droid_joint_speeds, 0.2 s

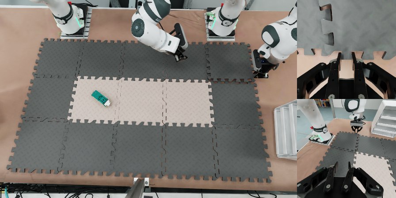R joints 61 34 0 -91 55 148 -85, 333 217 213, -15 65 -74, 98 22 0, 42. L joints 34 9 -7 -159 1 171 117, 360 695 35, 6 2 -100, -100 2 -6, 25. Camera 872 45 1041, -32 -2 -95, -2 100 -1

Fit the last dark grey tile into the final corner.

[0.00, 0.00, 0.00, 0.00, 0.00, 0.00, 0.00, 0.52, 0.00, 0.00, 0.00, 0.00, 0.00, 0.00, 0.00, 1.00]
